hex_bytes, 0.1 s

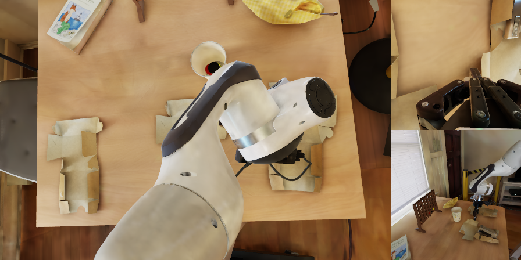R -112 832 116, -54 84 0, -84 -54 1, 1. Camera 848, -24 96 12, 97 24 0

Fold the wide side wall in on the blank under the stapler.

8028497EB800800800FD1
